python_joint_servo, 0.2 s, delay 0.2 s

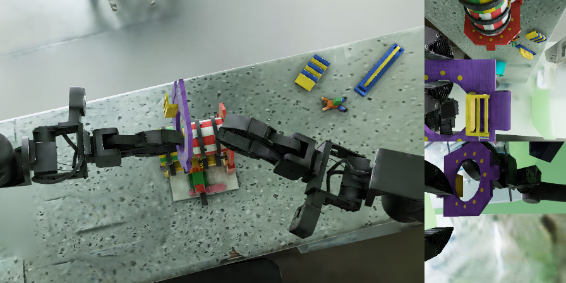R joints -54 -89 75 -139 15 -10 -23, 381 -78 362, 51 85 13, 3 -17 98, 45. L joints -83 59 -93 -96 156 50 -9, 407 21 262, 0 -98 -20, -1 -20 98, 31. Camera 148 -13 1018, 31 -5 -95, -17 -99 0
right.servo_j([-0.951, -1.560, 1.301, -2.421, 0.267, -0.169, -0.406])
right.gripper.move(0.045)
left.servo_j([-1.444, 1.021, -1.631, -1.670, 2.714, 0.870, -0.152])
left.gripper.move(0.031)

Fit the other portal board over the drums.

right.servo_j([-0.950, -1.540, 1.302, -2.417, 0.296, -0.158, -0.413])
right.gripper.move(0.046)
left.servo_j([-1.418, 0.990, -1.603, -1.647, 2.716, 0.866, -0.162])
left.gripper.move(0.000)
